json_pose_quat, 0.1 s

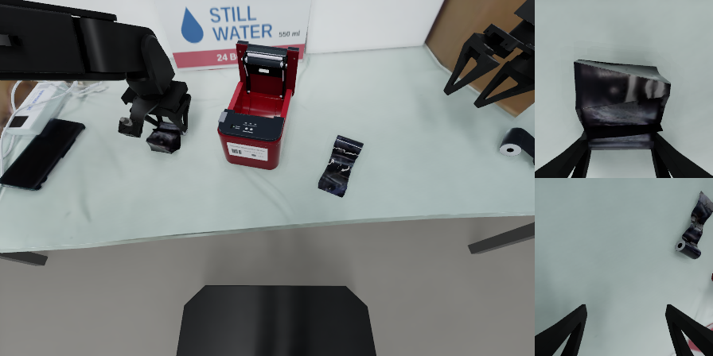R 557 -328 115, -13 35 -93, 3 94 35, 75. L 569 232 24, 0 -1 -100, 19 98 -1, 53. Base. Camera 216 24 408, 50 1 -87, 0 -100 0
{"right": {"position": [0.557, -0.328, 0.115], "rotation": [0.068, -0.003, -0.981, -0.180], "gripper": 0.075}, "left": {"position": [0.569, 0.232, 0.024], "rotation": [0.002, 0.098, 0.995, -0.003], "gripper": 0.053}, "base": [0.000, 0.000, 0.000]}

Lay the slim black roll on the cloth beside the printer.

{"right": {"position": [0.553, -0.350, 0.113], "rotation": [0.055, 0.061, -0.984, -0.155], "gripper": 0.076}, "left": {"position": [0.570, 0.232, 0.022], "rotation": [0.003, 0.097, 0.995, -0.003], "gripper": 0.076}}
